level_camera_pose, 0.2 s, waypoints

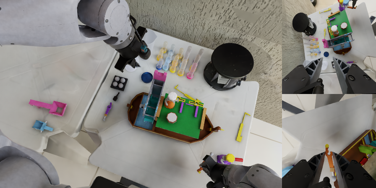R 241 813 33, -33 91 24, -61 -40 69, 18. L -3 548 351, 34 93 12, -50 29 -82, 28. Camera 897, 0 92 39, 100 0 0
R560703258467591524439460569018 L499637338534593512450529418028

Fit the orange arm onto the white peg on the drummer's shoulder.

R560700257465589528433455559000 L505634333531595509439527425027
